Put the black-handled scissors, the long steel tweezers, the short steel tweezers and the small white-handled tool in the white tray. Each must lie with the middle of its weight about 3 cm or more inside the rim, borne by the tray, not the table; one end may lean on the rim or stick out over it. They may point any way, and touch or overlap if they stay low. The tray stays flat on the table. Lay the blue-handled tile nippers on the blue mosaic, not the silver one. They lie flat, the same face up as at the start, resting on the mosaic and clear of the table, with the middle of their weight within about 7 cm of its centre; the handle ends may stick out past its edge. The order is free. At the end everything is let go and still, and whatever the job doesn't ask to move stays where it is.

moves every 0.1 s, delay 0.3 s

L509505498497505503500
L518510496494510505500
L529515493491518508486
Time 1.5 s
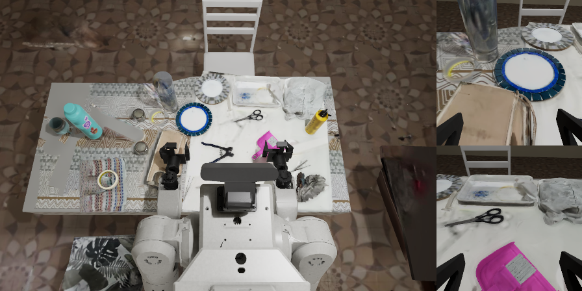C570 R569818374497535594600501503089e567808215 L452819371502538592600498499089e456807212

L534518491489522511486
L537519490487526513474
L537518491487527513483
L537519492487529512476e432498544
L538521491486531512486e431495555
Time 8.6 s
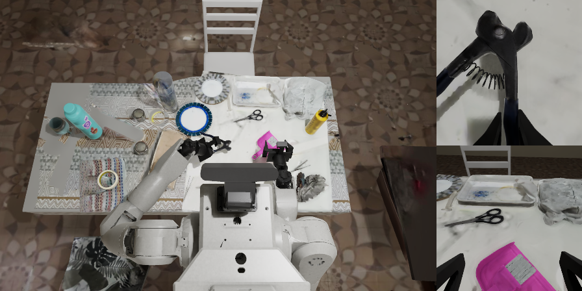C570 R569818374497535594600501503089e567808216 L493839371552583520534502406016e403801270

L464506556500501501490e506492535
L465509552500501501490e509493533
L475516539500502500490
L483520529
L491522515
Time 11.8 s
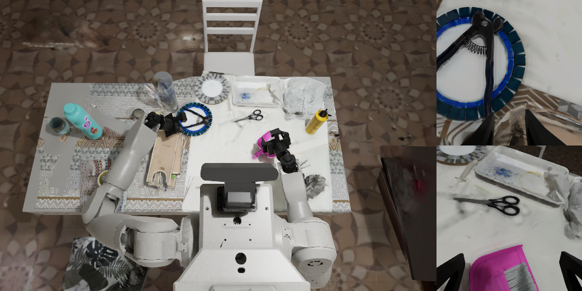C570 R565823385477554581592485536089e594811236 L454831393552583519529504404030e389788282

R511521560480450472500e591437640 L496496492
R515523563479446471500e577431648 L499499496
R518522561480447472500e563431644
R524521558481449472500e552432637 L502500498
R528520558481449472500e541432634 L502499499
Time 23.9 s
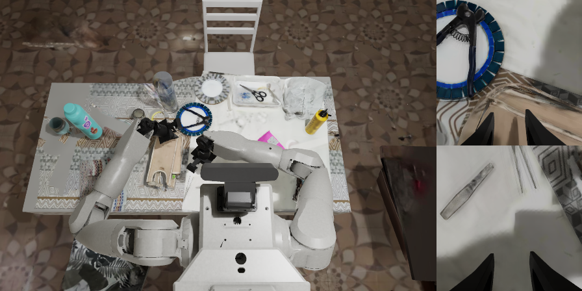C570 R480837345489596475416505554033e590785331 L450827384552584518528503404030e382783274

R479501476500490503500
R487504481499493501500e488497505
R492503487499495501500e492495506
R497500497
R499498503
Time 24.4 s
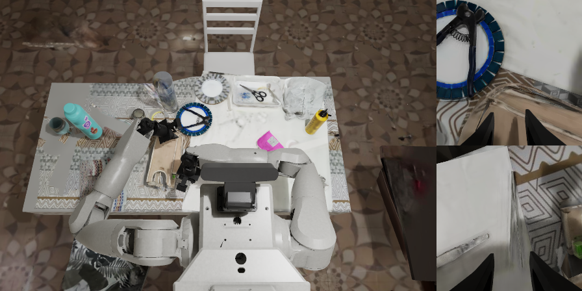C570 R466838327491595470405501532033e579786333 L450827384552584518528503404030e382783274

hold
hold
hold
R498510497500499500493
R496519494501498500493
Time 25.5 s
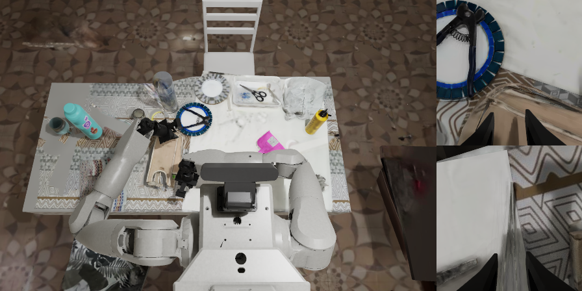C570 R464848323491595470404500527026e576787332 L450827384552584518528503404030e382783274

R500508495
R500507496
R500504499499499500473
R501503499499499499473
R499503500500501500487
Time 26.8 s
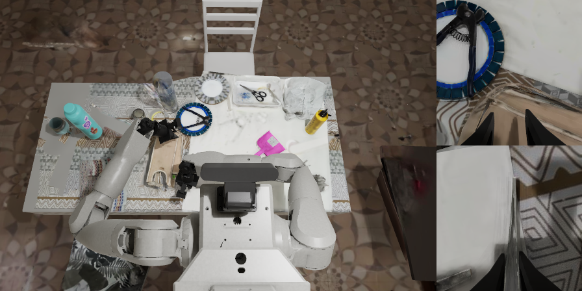C570 R463852323492595469403501526013e575790329 L450827384552584518528503404030e382783274

R502492501
R502498500
hold
hold
hold
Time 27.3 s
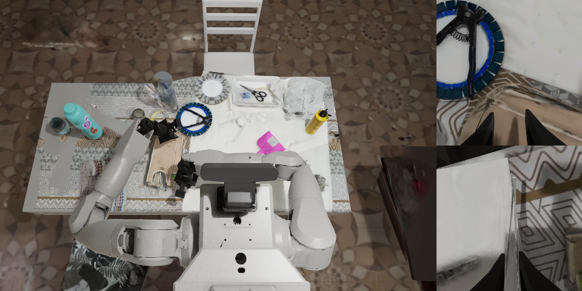C570 R463845323492595469403500526013e575789331 L450827384552584518528503404030e382783274

hold
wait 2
R505490510501505500490
R510480519502509499490
R521476540504517498490
R529476556505523498490
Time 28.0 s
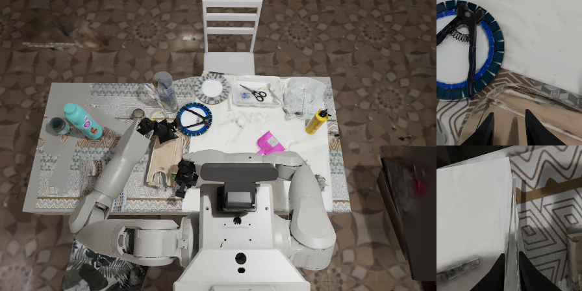C570 R464845323492595469404501527013e576788331 L450827384552584518528503404030e382783274

R536483564504526498490e537480510
R539491566504527497490e536481508
R539494568504528497490
R537496567503527498490
R537499563501526499490
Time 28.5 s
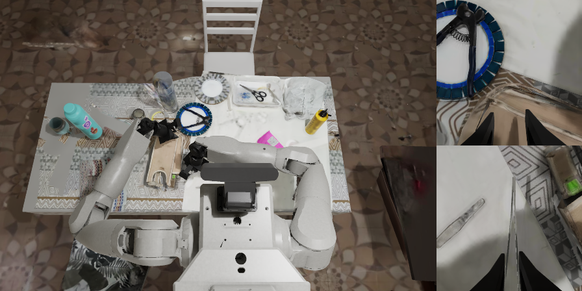C570 R477834348485597479422501562013e589783334 L450827384552584518528503404030e382783274

R538501563501526499490
R538502563501526499490
R538503563501526499490
R537503563500526499490
R537504562500526500490
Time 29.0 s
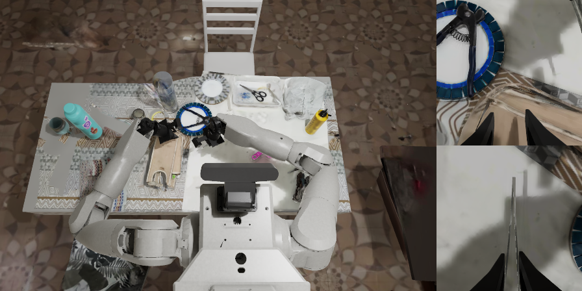C570 R494831381479597491459499591013e599778334 L450827384552584518528503404030e382783274

R536504563501526500490
R536506561501525500490
R536508561501525501490e483507501
R532507560501526502490e477508502
R530512558501526502490
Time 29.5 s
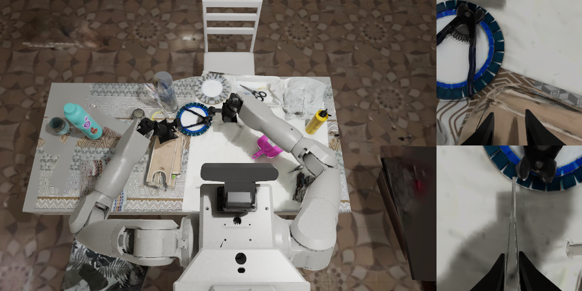C570 R512832410478597502500498600013e600778334 L450827384552584518528503404030e382783274

R530515556500525503490
R527518553501524503490
R526520551502523503490
R517525538501517503490
R509527528501512503490
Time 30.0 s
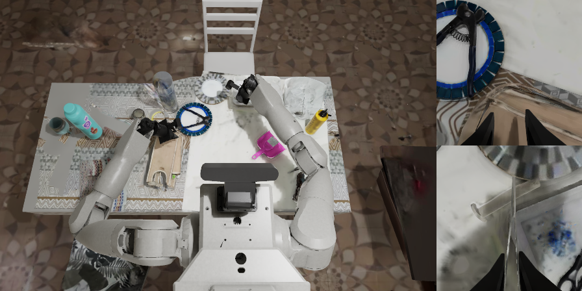C570 R531836442478596515545496589013e590779337 L450827384552584518528503404030e382783274

R502525516501507502490
R497522508500503502490
R496514503
R498506503
R497501503501500500516
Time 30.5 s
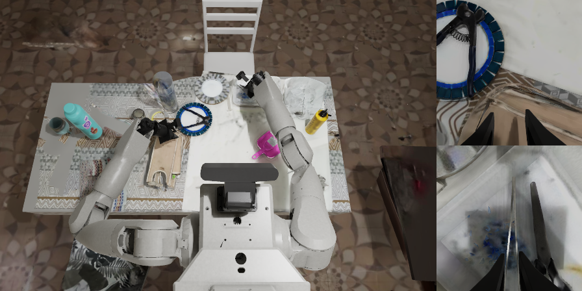C570 R540848457479595523566496575013e576777341 L450827384552584518528503404030e382783274

R499500503501500500516
R498500502500500500514
R497499501
R497498501
R498499501
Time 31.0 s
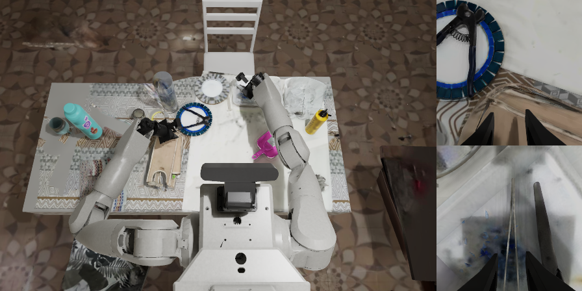C570 R540851458479595523567497574027e573777342 L450827384552584518528503404030e382783274

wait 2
R497487497501498499500
R495475493500496498500
R490469475499488496500
R490471460499483494500
R486479444499479494500
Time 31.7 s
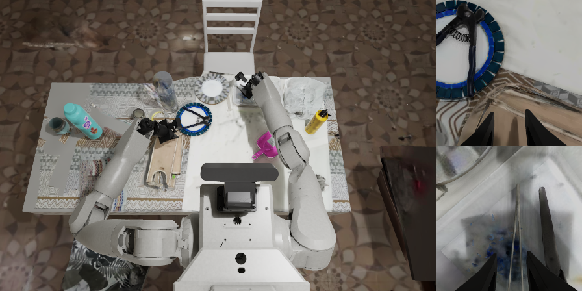C570 R537848457478595522566497575028e575777341 L450827384552584518528503404030e382783274

R484489436498478493500
R483495433498479495507
R482495437499480497507e530510477
R481496437499483500507e524514475
R478499435499484501500
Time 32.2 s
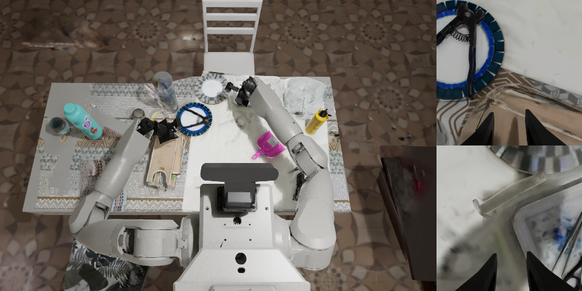C570 R528836433481597513538495593029e594781334 L450827384552584518528503404030e382783274

R479501432499485502505
R480501434500487503500
R480502434500488504505
R479503433500489503500e510520467
R478505432500490504500e506522464
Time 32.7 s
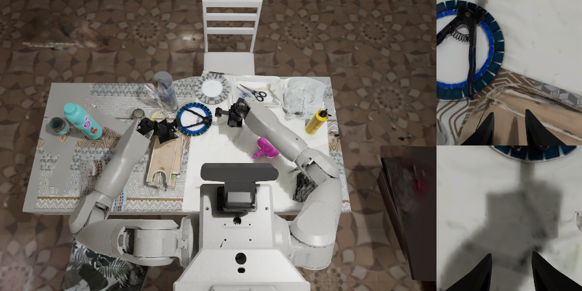C570 R516834402477597506510496599038e605786323 L450827384552584518528503404030e382783274

R476506429499490505500
R476506430499491504500
R479506432499492504500
R480507437500493504500e498520462
R480508437499493503500e494521460
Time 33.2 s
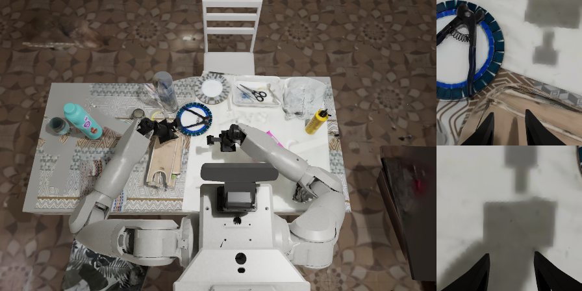C570 R505835368470595501491497600041e610794308 L450827384552584518528503404030e382783274

R480511438498494502500
R480507447498495503500
R485505462499497502500
R490504474500498501500e490513474
R493502482e488513475
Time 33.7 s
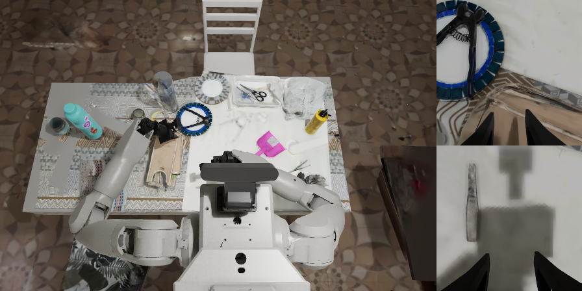C570 R496839338466594496480497598041e610802293 L450827384552584518528503404030e382783274

R491503482499499502500
R494502486498498502500
R498500497
R500499502
R500499502
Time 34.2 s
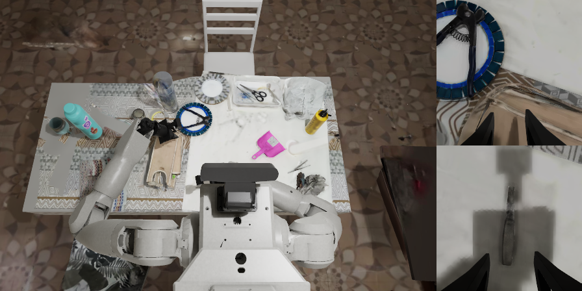C570 R492841327465593494477498597041e607806283 L450827384552584518528503404030e382783274

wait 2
R492511501
R485523501500499500500
R487526499
R493523496e483511477
R498516496e486510474
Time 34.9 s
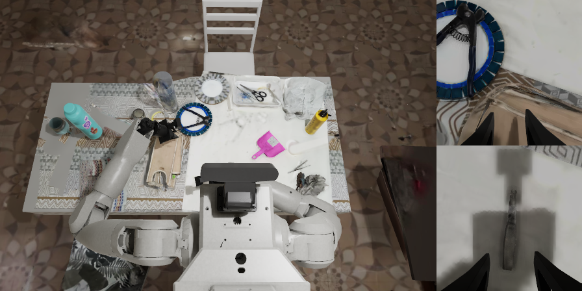C570 R491842328464593494476497597041e606807282 L450827384552584517528503404030e382783274

R499514495
R497509493
R499506498
R499505499500500500487e490505485
R499505499500500500487e488506482
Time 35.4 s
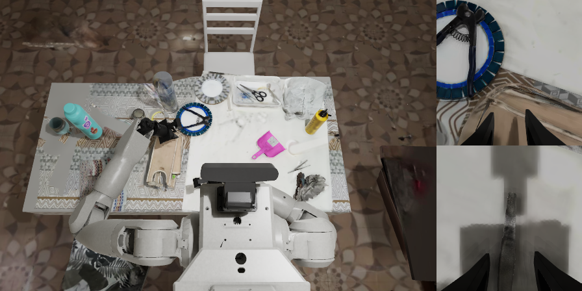C570 R489852327465593493476498597041e600811275 L450827384552584517528503404030e382783274

R496504495499500500463
R496503492499499500471
R499502497500500500485
R500502498500500500485
R500501499500500500485
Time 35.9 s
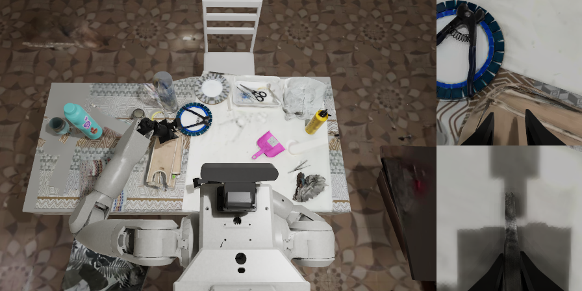C570 R488853328464593494476497597015e597812271 L450827384552584517528503404030e382783274

R500497499
R500492499
R500486500
R500481500e493503495
R501483501e491504493
R498487498
R496493495
